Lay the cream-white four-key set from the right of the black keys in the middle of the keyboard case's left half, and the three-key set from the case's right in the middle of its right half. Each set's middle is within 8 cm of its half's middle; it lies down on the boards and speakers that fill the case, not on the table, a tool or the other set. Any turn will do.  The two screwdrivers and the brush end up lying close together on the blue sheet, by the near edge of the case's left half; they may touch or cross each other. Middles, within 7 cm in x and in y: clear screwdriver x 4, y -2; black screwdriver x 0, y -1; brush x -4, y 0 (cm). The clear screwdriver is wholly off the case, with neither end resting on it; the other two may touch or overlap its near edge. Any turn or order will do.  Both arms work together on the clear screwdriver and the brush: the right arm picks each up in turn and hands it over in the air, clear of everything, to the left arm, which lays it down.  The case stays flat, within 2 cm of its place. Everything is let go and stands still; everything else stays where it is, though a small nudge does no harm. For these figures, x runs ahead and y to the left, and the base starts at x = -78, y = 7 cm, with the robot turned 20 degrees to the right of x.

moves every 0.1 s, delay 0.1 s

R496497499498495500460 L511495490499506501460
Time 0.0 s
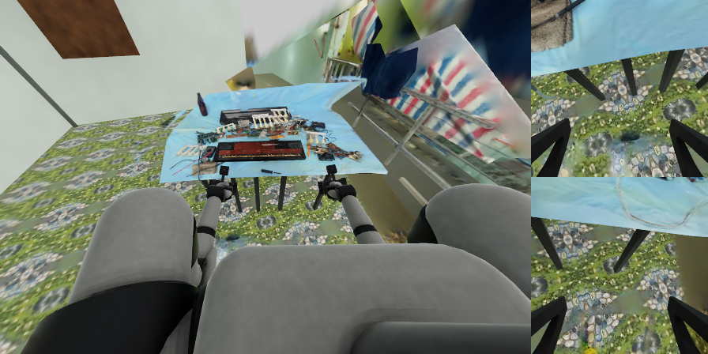C546 R589657386516565574597476500090e577603269 L445657385488567573598519499089e455603267

R491493498497491499460 L521490480497513502460
R493493498497491499460 L519493480497513502468
R492494498497491499479 L517498477496513502488
R490494497496489500495 L523496474495515502500
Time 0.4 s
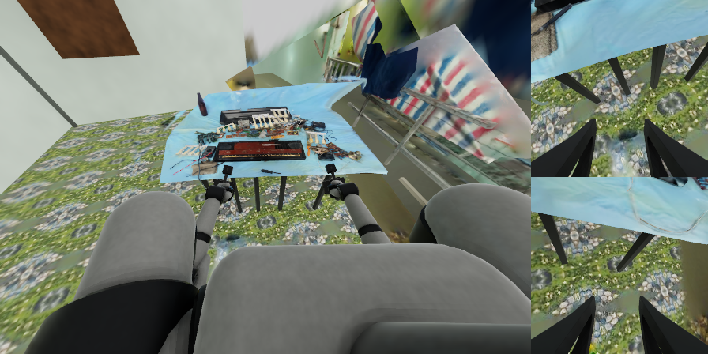C546 R587655386510567573596475510035e580602269 L452653380497568573597520485042e451603263

R490493498497491500500 L520495479497512502500
R493492498497491499500 L518496479497512503500
R489494497496489499500 L523497474496515503500
R491495498497491500500 L521497478497513502500
